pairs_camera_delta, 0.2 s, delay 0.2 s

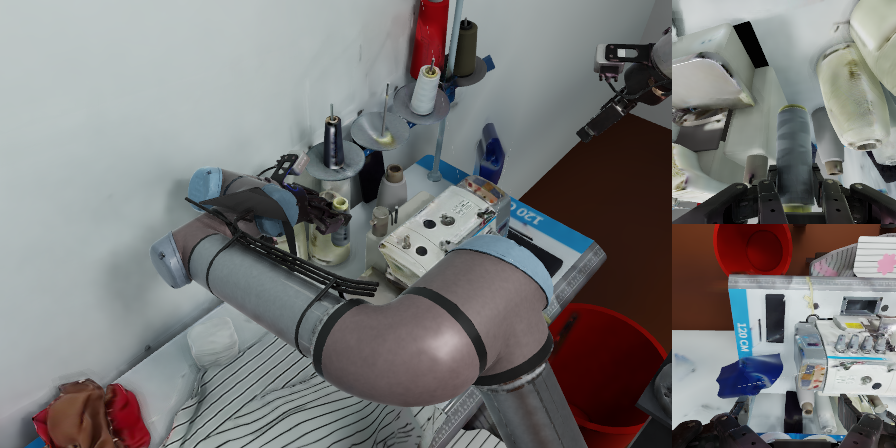R 447 -172 1058, -32 40 86, -68 53 -51, 88. L 6 -21 1192, 71 11 70, -52 -59 62, 35. Camera 1038, 0 -72 -70

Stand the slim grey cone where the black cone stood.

L: position x=+2 y=+81 z=+80 rotation rx=-0.1 ry=+3.7 rz=+3.8 grip=-35
